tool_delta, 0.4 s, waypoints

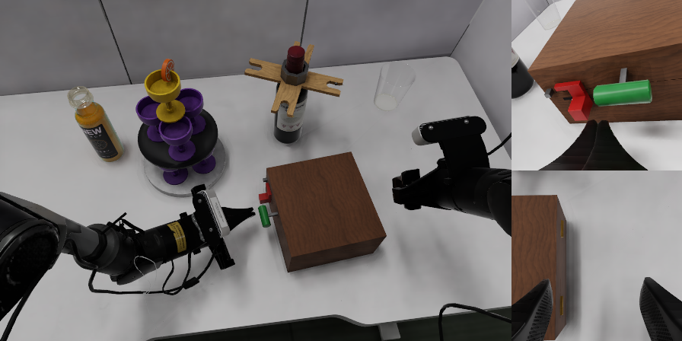R 250 517 289, -11 82 56, 98 0 21, 59. L -18 633 287, 77 41 49, 38 31 -87, 0. Camera 694, 0 86 51, 100 0 0

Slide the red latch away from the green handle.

R500500500500500500501 L501500527502500499500
